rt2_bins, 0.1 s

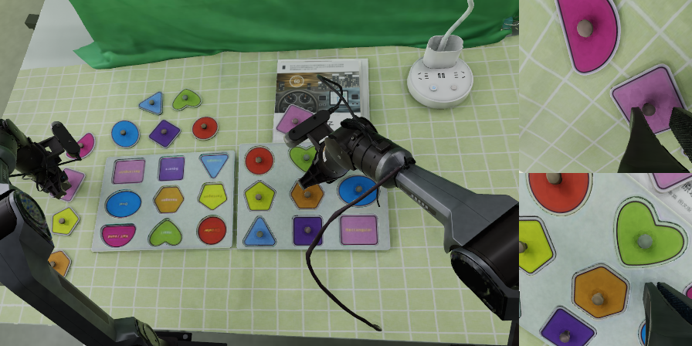R 356 -23 60, 22 17 -96, 61 -79 1, 5. L 344 556 33, 8 8 -99, -75 -65 -11, 31. Camera 1 -5 837, 41 13 -90, 6 -99 -12

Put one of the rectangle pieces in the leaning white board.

0 129 129 126 129 127 128 244 129 129 124 128 128 128 188
